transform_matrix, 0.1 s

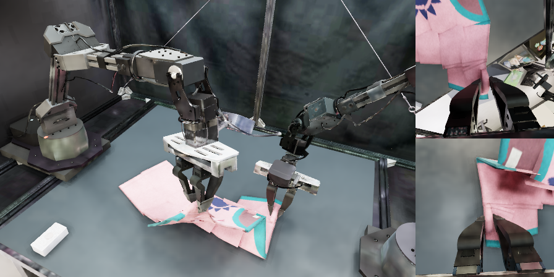R 37 -175 34, -45 4 -89, 5 100 2, 11. L -168 -68 214, -15 -21 -97, -41 -87 25, 11. Camera -472 -222 588, 74 34 -57, 43 -90 2
right matrix: -0.891 0.051 -0.452 0.037 0.037 0.998 0.041 -0.175 0.453 0.020 -0.891 0.034; gripper: 0.011
left matrix: 0.897 -0.414 -0.154 -0.168 -0.439 -0.874 -0.206 -0.068 -0.050 0.252 -0.966 0.214; gripper: 0.011

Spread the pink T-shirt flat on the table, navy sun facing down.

right matrix: -0.888 0.047 -0.456 0.041 0.040 0.999 0.026 -0.179 0.457 0.005 -0.889 0.030; gripper: 0.000
left matrix: 0.897 -0.416 -0.154 -0.168 -0.440 -0.874 -0.205 -0.068 -0.049 0.251 -0.967 0.213; gripper: 0.000
